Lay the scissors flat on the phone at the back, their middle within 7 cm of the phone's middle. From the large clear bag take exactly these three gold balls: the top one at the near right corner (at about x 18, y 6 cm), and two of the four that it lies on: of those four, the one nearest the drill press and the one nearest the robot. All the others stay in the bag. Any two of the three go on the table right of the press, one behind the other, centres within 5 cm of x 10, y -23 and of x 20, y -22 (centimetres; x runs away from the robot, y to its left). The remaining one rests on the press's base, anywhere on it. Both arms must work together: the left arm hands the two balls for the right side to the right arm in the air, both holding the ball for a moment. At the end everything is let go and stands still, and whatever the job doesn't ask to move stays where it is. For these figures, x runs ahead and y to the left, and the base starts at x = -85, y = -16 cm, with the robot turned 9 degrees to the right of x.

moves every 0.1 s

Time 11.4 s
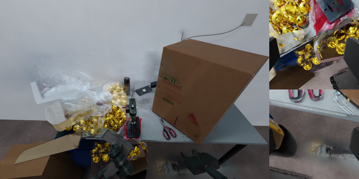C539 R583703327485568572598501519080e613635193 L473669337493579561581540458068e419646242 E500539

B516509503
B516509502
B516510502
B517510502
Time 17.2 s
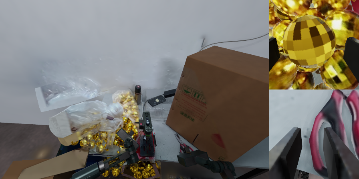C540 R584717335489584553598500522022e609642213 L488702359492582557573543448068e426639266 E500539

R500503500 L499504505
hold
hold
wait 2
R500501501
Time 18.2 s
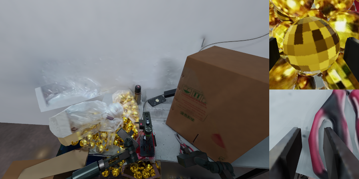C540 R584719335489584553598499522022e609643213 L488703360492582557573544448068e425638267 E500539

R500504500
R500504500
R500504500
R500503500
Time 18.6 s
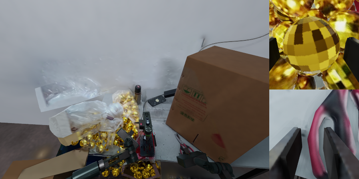C540 R584721335489584553598499522022e609643214 L488703360492582557573544448068e425638267 E500539

R500503500
R500504500
R500500500
R500500500
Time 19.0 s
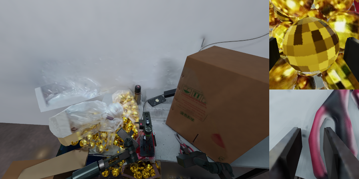C540 R584721335488584553598500522022e609643214 L488703360492582557573544448068e425638267 E500539

R500504500
hold
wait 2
R500501500500500500493 L499500500499500500493
R500501500500500500493 L500500500500500500493
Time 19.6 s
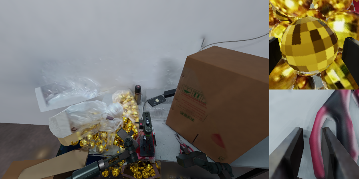C540 R584721335488584553598500522017e609643214 L488703360492582557573543448064e425638267 E500539

R500501500500500500489 L500500500500500500487
R500501500500500500490 L499500500500500500487
R500501500500500500493 L500500500500500500487
R500500500500500500495 L500500499500500500487
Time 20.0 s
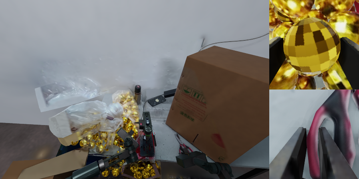C540 R583721335488584553597500522011e609643214 L488703361492582557573544448054e425638267 E500539

R500500500500500500495 L500500500500500500487
L500500500500500500493
L500500500500500500493
L500500500500500500493
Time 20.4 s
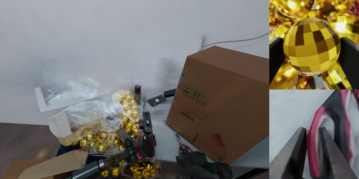C540 R583721335488584553597500522011e609643214 L488703361492582557573544448054e425639267 E500539

hold
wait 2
R495488502 L500490493
R490475505 L501480485
R481458510499500500490 L512479471503508498490
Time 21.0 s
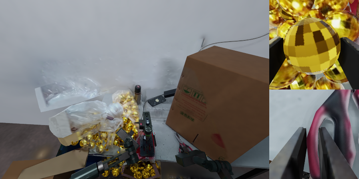C540 R580715335488585551597500523011e606643215 L489698356494581558572544447054e424640264 E500539

R475447514 L522482461506516496490
R470443521498500500490 L531494456508522494490
R468445523496500500490 L539502456510525493490e475513459
R465446532498501501490 L544513466509523491490e487509463
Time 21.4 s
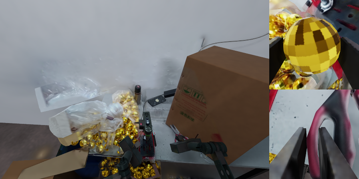C540 R571695342490587547597499522011e597645224 L502694342518573566558546433054e414645252 E500539

R465450535499502501490 L547521475506520488490
R466456543501505501490 L535526490504513492490
R467461549503507502490 L523531499502508496490e514500489
R468469554504508503490e481490552 L514525504501504497490e519500485
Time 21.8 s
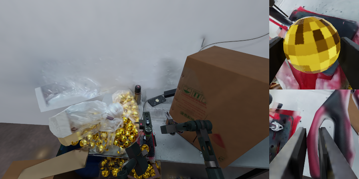C540 R555675361492587549599501513011e581643248 L519705337542564564548545424054e415646247 E500539

R470475558506510503490e488488551 L505523503
R474479560507511502490 L500516503
R473481560507511503490 L500510501
R473482560507511504490e487478547 L500504500e506500494
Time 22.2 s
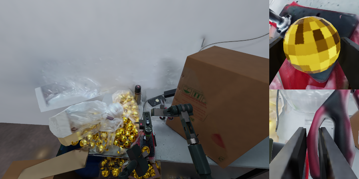C540 R544667386498581558600505497011e573636267 L520711337542564564548544424054e418646245 E500539

R473482560507511504490e493475550 Le506500493
R479490562507508502490
R480498562506505502490
R490519554504499500490e508473543
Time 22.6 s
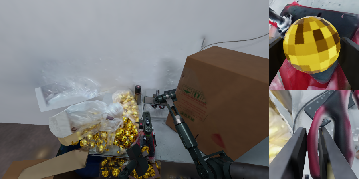C540 R534666411500575566599510488011e569625285 L519711338542564564548544424054e419646244 E500539

R500534547503494499490e521477540
R507540531501495498490
R505536518500497499490
R501527509
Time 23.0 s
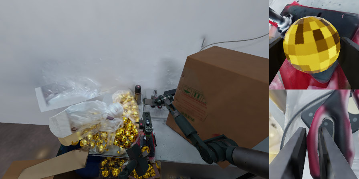C540 R536681423498574567599508494011e574618296 L519711338542564564548544424054e419646244 E500539

R500518504
R499509501e504495506
Re505498503
hold
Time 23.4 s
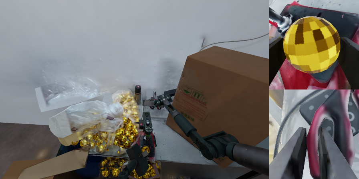C540 R535685423497575566599509494011e574615299 L519711338542564564548544424054e419646244 E500539

hold
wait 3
R500502500
R500504500
R500504501
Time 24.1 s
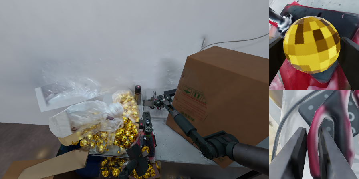C540 R535686424497574567599508494011e574615299 L519711338542564564548544424054e419646244 E500539

R500504501
R500503501
R500500500
R500500500
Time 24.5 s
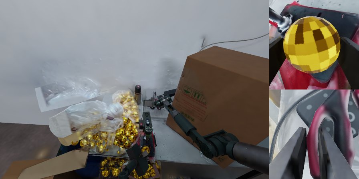C540 R535687424498574567600508495011e574614299 L519711338542564564548544424054e419646244 E500539

hold
hold
R500500500500500500514 L500500500500500500514
R500500500500500500512 L500500500500500500513
L500500500500500500505
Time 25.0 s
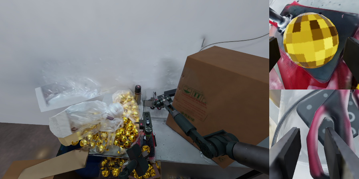C540 R535687424498574567600508495024e574614299 L519711338542564564548544424067e419646244 E500539

hold
hold
hold
R501487496 L494491492499499500500
R502473492 L487482484
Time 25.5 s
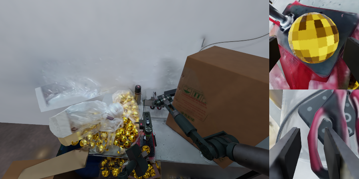C540 R536683423498575567599509494024e576617298 L518709336542564564549544425067e418646242 E500539

R509469474494493497500 L476478486493490498500
R516472457487487495500 L466477493486480497500e507500472
R521481448488482495500e541523484 L468479502484476496500e519497481
R521489443490479496500e546523481 L471485508483474495500
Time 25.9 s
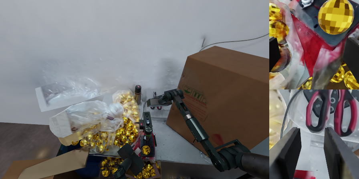C540 R540672408491583555599504511024e586625292 L506701333529574561567530432067e419646233 E500539

R521508441498478499500 L472486512483474495500
R518519443505477503500 L473487513483474495500e520495518
R518531440509479507500 L476496515484475495500e514495529
R516534442512482511500 L478501519486477496500
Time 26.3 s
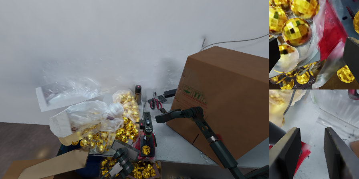C540 R547679380465577553588508547024e612638268 L492698338511588547592508462067e428644240 E500539

R514535438510486515500 L485508517488480497500
R513532437507490519500 L490513515490482497500e505495531
R512528436504495521500 L493511512493488498500e494497530
R509525436502498522500 L494508511496493500500
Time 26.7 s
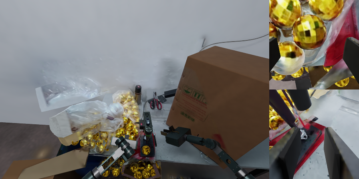C540 R550688356437554555575527560023e633638240 L488703344505593537599501483067e431642250 E500539

R506517459500499513500 L497505506499496500500
R502512458497498511500 L500501502e485502514
R497505443498495516500e490499452 Le480502518
R494504435496493514500e492497452 L497499502
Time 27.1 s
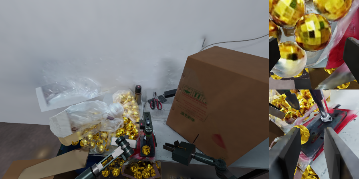C540 R550692334423541549564544563023e636637223 L487704344504593536599501486067e426642256 E500539

R491501437495492510500
R493497450496493507500 Le486500515
R494498457496494506500 Le480499521
R496498470497496504500 L497500503
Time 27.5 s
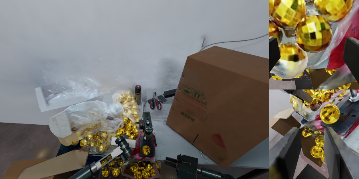C540 R547691314415535539552555565023e636634212 L487704344504593536599501485067e423642259 E500539

R497499480498497502500
R498500490
R500500498e496501497 Le489499512
Le491499510
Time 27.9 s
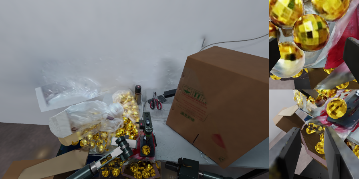C540 R547691310414535537550556566023e637633210 L488704344505593536599500486067e422642261 E500539

hold
hold
hold
R500500500500500500540 L502508503
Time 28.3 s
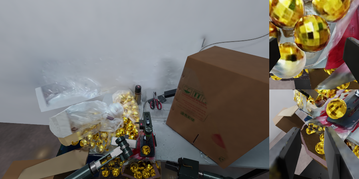C540 R547691310414535537550556566034e636633209 L488704345505593536599501485067e421641262 E500539

R500501500500500500540 L503516507
R500500500500500500536 L502518507499500500500
R500500499500500500517 L501516507e495496514
R500500500500500500505 L500513506e493496514
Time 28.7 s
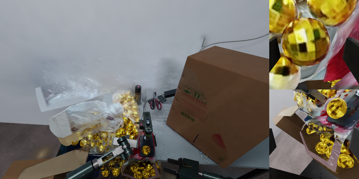C540 R547691310414534537550556566080e636633209 L489711348505593535599500485067e421640265 E500539

L499510505
L500505502
hold
hold
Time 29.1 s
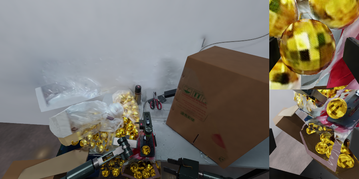C540 R547691310414534537550556566080e636633209 L489713348505593536599500485067e420640267 E500539

hold
hold
L500500500500500500493
L500500500500500500493
L500500501500500500487
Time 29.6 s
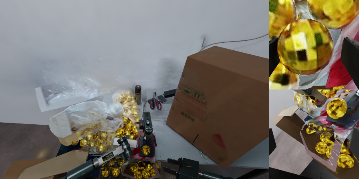C540 R547691310414534537550556566080e636633209 L489713348505593536599500485059e421640267 E500539

L500500501500500500487
L500500500500500500487
L500501500500500500487
L500500500500500500487
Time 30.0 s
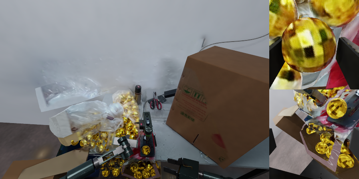C540 R547691310414534537550556566080e636633209 L489712349505593536599500485052e421639267 E500539

L500500500500500500493
L500500500500500500493
L500500500500500500493
hold
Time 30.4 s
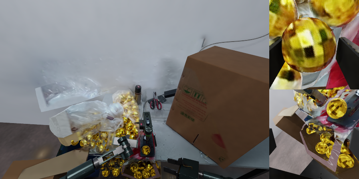C540 R547691310414534537550556566080e636633209 L489712349505593536599500485052e421639267 E500539

hold
hold
L502486497
L505472494
L510465489504508501490
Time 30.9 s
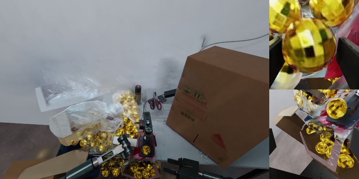C540 R547691310414534537550556566080e636633209 L490705347505593536599501484051e420640267 E500539

L515462484507516502490
L515475482509523503490
L515487482511527503490
L512495482513529504490e480509480
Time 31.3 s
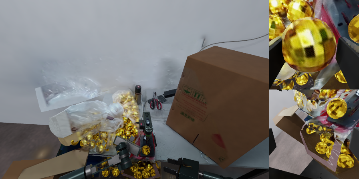C540 R547691310414534537550556566080e636633209 L497696340515587546586511451051e412642264 E500539

L513498482513529504490e482510476
L516500479513528503490
L516499481514529503490
L518500482515529503490e479504486
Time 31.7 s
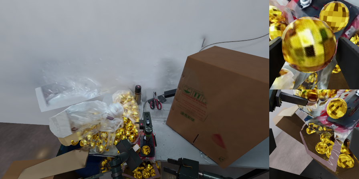C540 R547691310414534537550556566080e636633209 L504695333534578553557528423051e402644259 E500539

L519499483516528502490e485505477
L522502480515526499490
L523502482516527498490
L526503482517527497490e488501490
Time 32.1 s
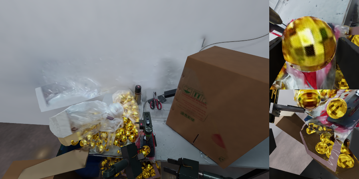C540 R547691310414535537550556566080e636633209 L516693326558563552523548416051e396645254 E500539

L529503483518525496490e493501491
L530504483517524494490
L530504484517524494490
L525504488514520495490e507500502
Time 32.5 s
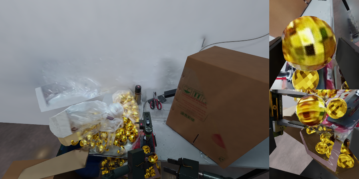C540 R547691310414535537550556566080e636633209 L529695318579545541499568427051e394645254 E500539

L520504490511516496490e510501502
L515501494508511496490
L510502496506507498490
L505500498503503499490
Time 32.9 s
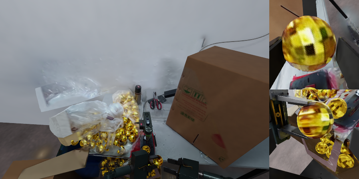C540 R547691310414535537550556566080e636633209 L535695316587537533492576435050e397645254 E500539

hold
hold
hold
R493503506
R485505512
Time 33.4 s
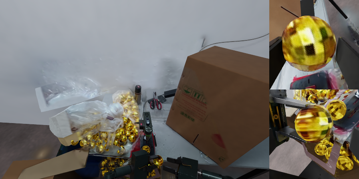C540 R546691311414535537551555566080e636634210 L535695316587537533492576436050e397645254 E500539

R481505513
R481506511
R484504509
R487503506
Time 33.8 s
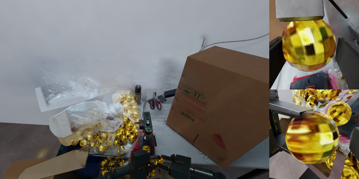C540 R539693316414534537550555566080e630637215 L535695316587537533492576436050e397645254 E500539

R494502503
R498500501
hold
hold
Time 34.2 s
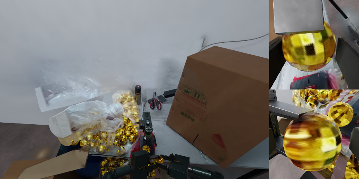C540 R537694317414534537550556566080e629638216 L535695316587537533492576436050e397645254 E500539

R500500500500501500493
R500500500501501500493
R500500500500500500487
R500500500500500500487
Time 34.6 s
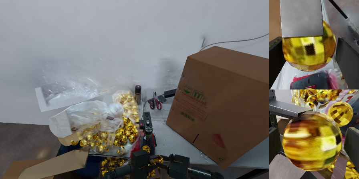C540 R537694317414534538551556566066e629638215 L535695316587537533492576436050e397645254 E500539

R500500500500500500487
R500501500500500500487
R500500500500500500487
R500500500500500500487
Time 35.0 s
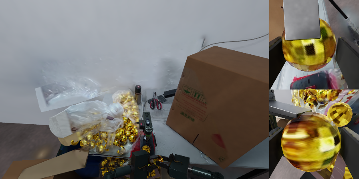C540 R537694317414534538551555566055e629638215 L535695316587537532492576436050e397645254 E500539

R500500500500500500487
R500500500500500500493
R500500500500500500493
R500500500500500500493
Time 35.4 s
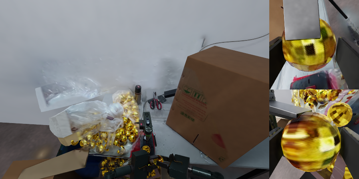C540 R537694317414534538551555566055e629638215 L535695316587537532492576436050e397645254 E500539

hold
hold
hold
L500500500500500500517
L500500500500500500517
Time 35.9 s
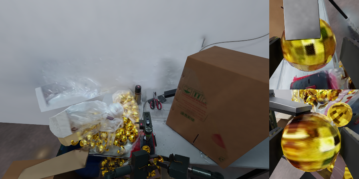C540 R537694317414534538551555566055e629638215 L535695316587537532492576436060e397645254 E500539

L500500500500500500507
hold
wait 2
R513500503502504497490 L487495497
R526500506504507494490 L474491494500500501500
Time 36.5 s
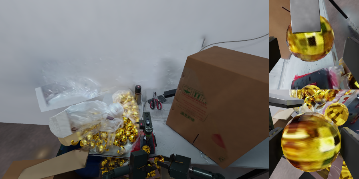C540 R540694317416536541555553565055e630637214 L532694315587537533491576436066e394644255 E500539

R538503515505512487490 L459491504498496509500
R546504524506517482490 L449491516497492515500
R536504535505518480490 L450493530498490519500
R524507544503518478490e478511505 L453498540497487523500
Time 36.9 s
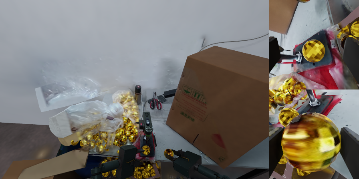C540 R556698330441552562580529552055e630635210 L510692324569559541482570430066e383641259 E500539

R513506553503516479490e431526505 L455498545497487525500e512497518
R511509561502518480490e398529511 L457497546497487524500
R505509563501516485490e406522527 L470508549497490522500
R497508557500511492490 L482518551497493521500e545497525
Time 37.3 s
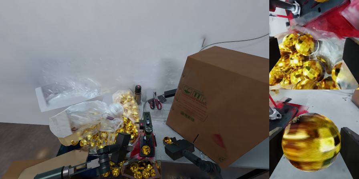C540 R559702353470562572594505534055e601644217 L494695344536581546471557423067e391639269 E500539

R495508545500506495490 L495521542499497516500e548500512
R494507538500504497490 L507522529499500509500
R495506527499502498490 L507518519499501506500
R496502519 L505511515499501504500e526500497
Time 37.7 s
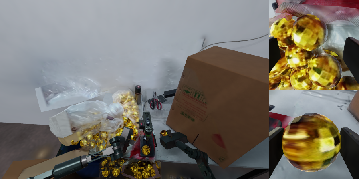C540 R557705367477564573595501530055e589645229 L494704355523586545463551422067e405638274 E500539

R499501509 L503505507e518504491
R500500503 L502502500
hold
hold
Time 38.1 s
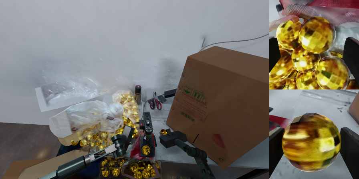C540 R557705368477564573595501530055e588645231 L496704357524586545463551422067e410639273 E500539

hold
R501509502500501500490 L501509503
R500518504 L501518506501500501500
R500519504500501499490 L501519507e513502494
R500516504 L503516506e515501493
